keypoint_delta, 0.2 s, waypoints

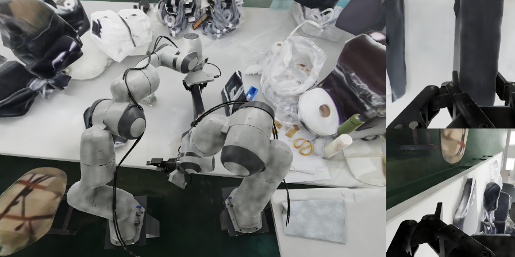R -237 1031 357, -92 38 9, -38 -92 4, 87. L 2 917 761, 6 99 -9, -99 5 -15, 49. Camera 1159, -2 87 49, 100 2 0

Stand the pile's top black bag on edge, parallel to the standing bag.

R500500500 L519495508538498506461501489
